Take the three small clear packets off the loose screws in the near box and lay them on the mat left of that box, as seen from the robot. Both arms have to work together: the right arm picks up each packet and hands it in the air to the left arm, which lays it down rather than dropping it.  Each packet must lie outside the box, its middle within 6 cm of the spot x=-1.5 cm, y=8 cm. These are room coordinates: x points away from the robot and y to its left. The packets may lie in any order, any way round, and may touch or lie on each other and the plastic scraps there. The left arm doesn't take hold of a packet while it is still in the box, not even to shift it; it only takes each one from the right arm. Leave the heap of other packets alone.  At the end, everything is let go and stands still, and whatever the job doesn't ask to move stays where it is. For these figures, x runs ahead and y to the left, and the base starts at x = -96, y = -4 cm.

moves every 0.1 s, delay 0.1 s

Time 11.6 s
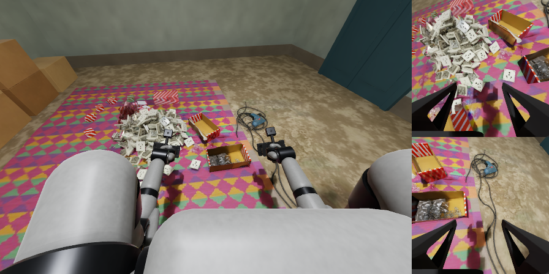C545 R588657386513566574598480501089e576603268 L447659385489568572598520496090e456604269

B519503500
B519502500
B519502500
B519502500
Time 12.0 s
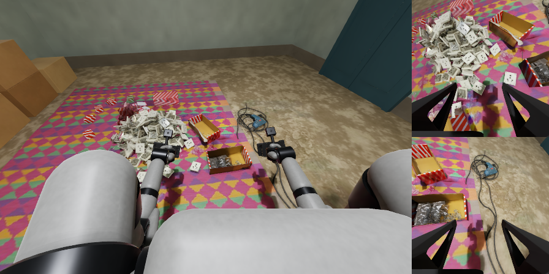C546 R585656384513566574598480501089e574602267 L444658383489568572598520497090e453603267

B519502500
B520502500
B520502500
B520503500
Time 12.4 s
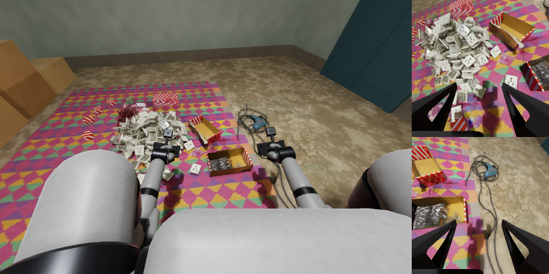C546 R588659384513566574598480502089e577606266 L448662383489568572598520497090e457606267

B519503500
B519503500
B519502500
B519502500
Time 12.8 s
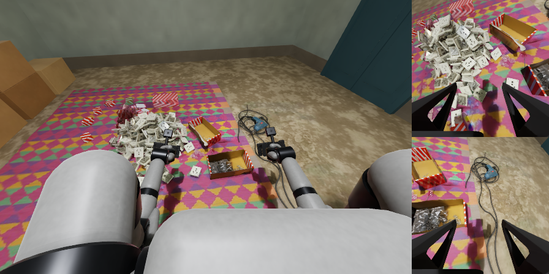C546 R584658387512566574598480502089e574604270 L444660386489568572598520497090e453605270

B519502500
B519502500
B519502500
B519502500
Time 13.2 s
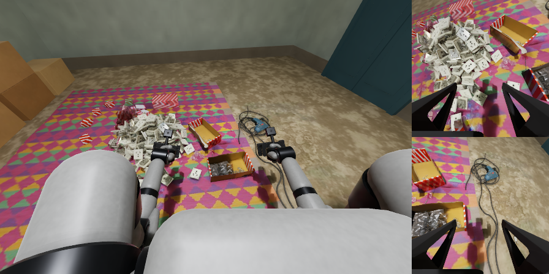C546 R587659384512566574598480502089e576606267 L446662383489568572598520497090e455606267

B519503500
B519503500
B519503500
B519502500
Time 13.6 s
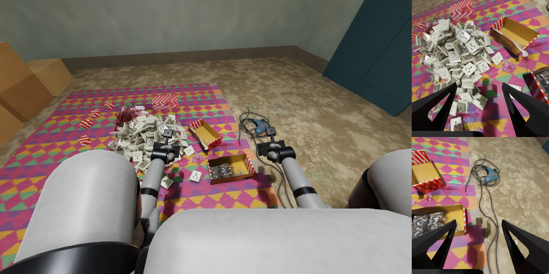C546 R586657384512566574598480502089e576603267 L445659382488568572598520497090e455604266

B520502500
B520502500
B520502500
B519503500
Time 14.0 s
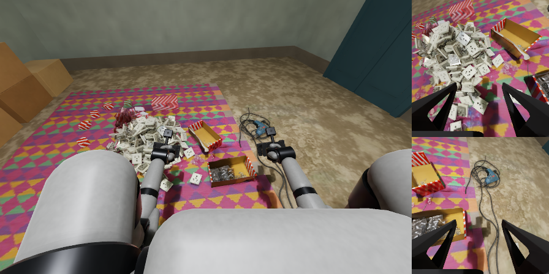C546 R585657385512566574598480502089e575603268 L445659383488568572598520497090e454604267

B519503500
B519503500
B519502500
B519502500
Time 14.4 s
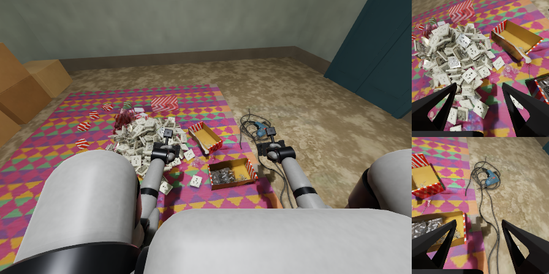C546 R587659384512566574598480502089e576605267 L446661382489568572598520497090e455606266

B519502500
B519502500
B519502500
B519502500
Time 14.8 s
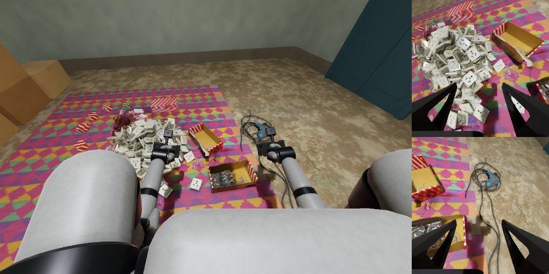C546 R585656382513566574598480501089e573602265 L445658382489568572598520496090e453602266

B519502500
B519503500
B519503500
B520503500
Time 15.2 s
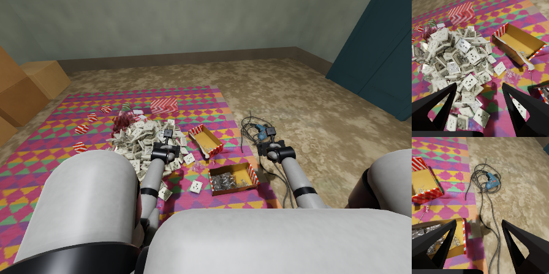C546 R583657381513566574598480501089e572603264 L442659380489568572598520496090e451604264

B520502500
B520502500
B519502500
B519502500
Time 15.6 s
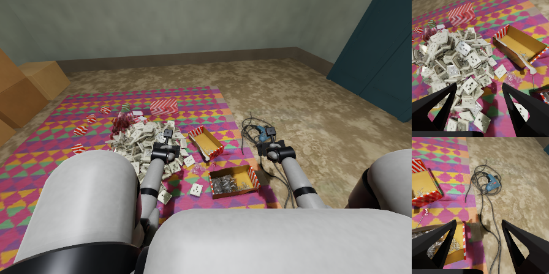C545 R585653382511566574598480503089e576600264 L445656379488568572598520498090e455600263

B519502500
B519502500
B519503500
B519503500
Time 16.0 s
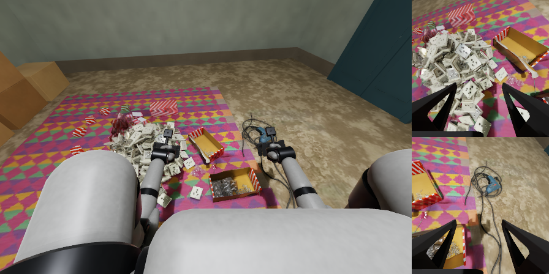C546 R593655387512566574598480503089e583601269 L452657384488568572598520498090e462601268

B519503500
B519502500
B519502500
B519502500
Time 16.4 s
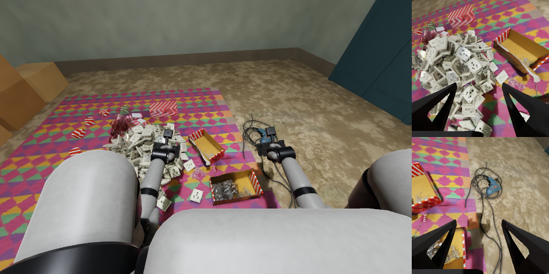C546 R587657385513566574598480501089e576603267 L447659384489568572598520496090e455603268

B519502500
B520502500
B520502500
B515502500
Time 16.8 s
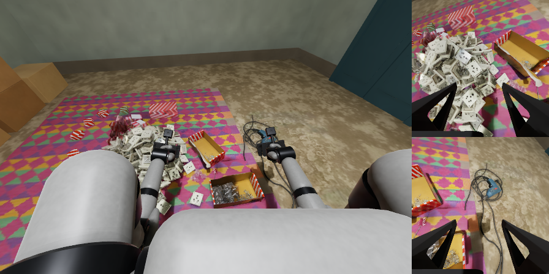C547 R587659384511566574598480503089e577606266 L446662380488568572598520498090e457606264

B509502500
hold
hold
hold
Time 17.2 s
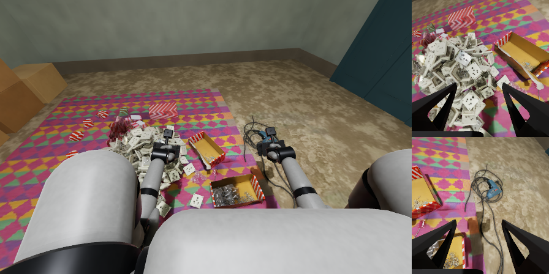C546 R588658386512566574598480502089e579604269 L448661385489568572598520497090e456605268

hold
R498502499496493498475 L503500498501508498493
R496503497493485496475 L505499497503516496493
R494502495492482495487 L505499491504519497500
R494501494492482493500 L508502485503518497500
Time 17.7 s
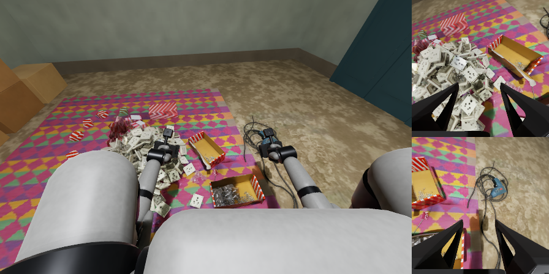C546 R586660384503571570596477519062e584602269 L450659385505565576597516481082e451604265

R487505490492481494500 L516500482502519496500
R485507487492482494500 L520497480502519496500
R482509483492482494500 L523495477503519497500
R478510482491482494500 L525495473503520496500
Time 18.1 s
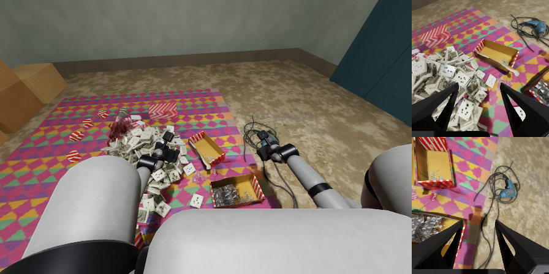C546 R579663379492579560585474546063e592597269 L458656378528561574589512456082e443602258

R478510482492483494500 L527496471502519496500
R479509483493484495500 L525496472502517497500
R485506488495489497500 L519497480502512498500
R484506488495490496500 L519497479502511497500
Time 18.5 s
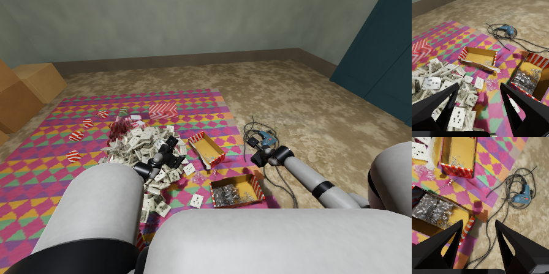C546 R569667371484586549572476565063e596593271 L468653369547557567577510437082e437600251

R480508485494487495500 L525495475502514496500
R480507486495488497500 L521496478501513497500
R483507487495489497500 L520497478501512498500
R480509484494487496500 L525494475502514497500
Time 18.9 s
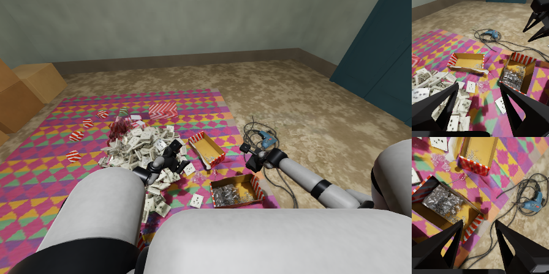C546 R561670365482590539559478578063e597591272 L476650361561553560566509425082e434598247

R481507487495488497500 L523495477502513497500
R482509486495488496500 L521497477502513497500
R479510484494486495500 L525494475502515497500
R481507489495488497500 L521496479501512497500
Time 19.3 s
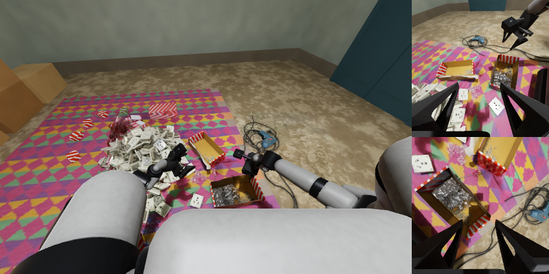C546 R553674357481594528542482589063e596588275 L486647352574548548550509414082e432596245

R481506490495488497500 L519496480502513497500
R482507489494486496500 L520495479503515497500
R483505492495489498500 L515497483502512498500
R485503495496490498500 L510498488501511498500
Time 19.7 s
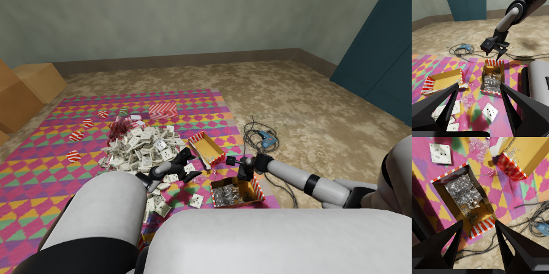C546 R545678352481597516526489596063e594586279 L495644345583542535534510407082e431595245

R488504494496489497500 L510499488501511498500
R488504494496489497500 L510498489502510498500
R490502496497492498500 L507498493502508498500
R493501498497492498500 L505499495502508499500
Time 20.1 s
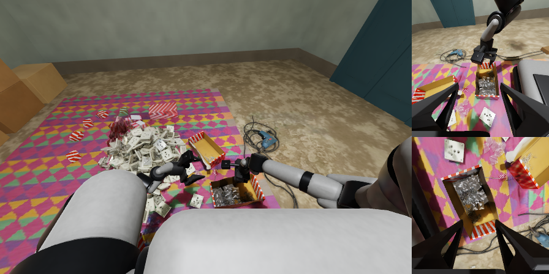C546 R542679349483598509514494599063e592585283 L499643340589539524521511403082e431595246

R494502498496492498500 L505499496502508499500
R493502498496492498500 L505498496502508498500
R493501498497491498500 L506498496502508498500
R494501499498493498500 L504499497502507498500
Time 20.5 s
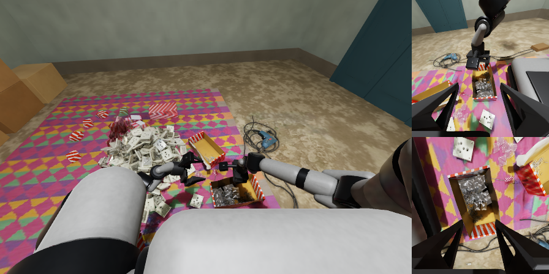C546 R540680347485599502502499600063e590584285 L500643337592537514510512401082e431595249

R495502499499497499500 L504498498503511497500
R495502498 L504499497503516496500
R496502498 L504497500502511497500
R498501499 L502496504502503499500
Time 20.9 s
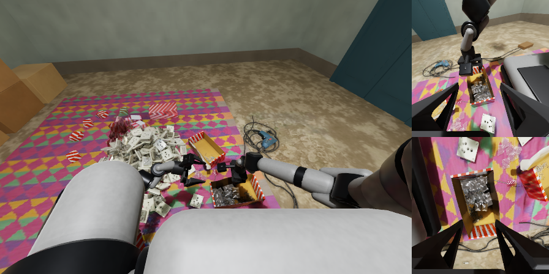C546 R538680347486599500500500600063e589583286 L502643336594534499494514401082e433595253

R498501500 L501498502
hold
hold
hold
hold
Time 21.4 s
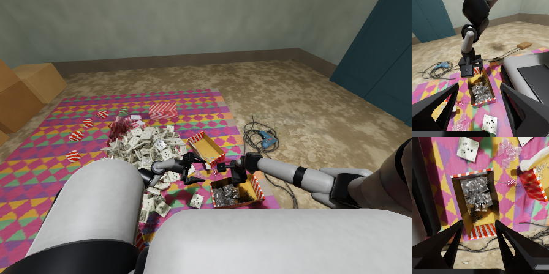C546 R538680347486599501500499600063e589583286 L502642336594534500494515401082e433596255

hold
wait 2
R500508500e500508501 L500508500e500508500
R500515500e500515501 L500515500e500515500
R499520497e502520501 L500520500e498521499
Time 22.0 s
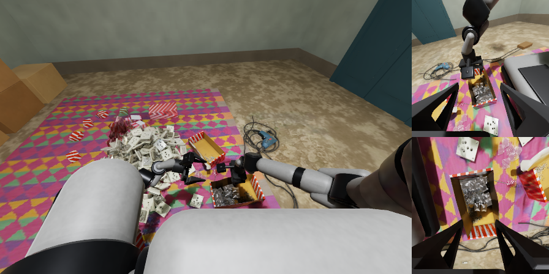C546 R538682347486599501499499600063e588585286 L502643336594533500494516401082e434598255

R500521499e503523501 L499523499e497524499
R500522500e502523501 L499524499e498524499
R503521502e501521501 L497526499e498522499
R503520500e502521501 L497524499e497522499
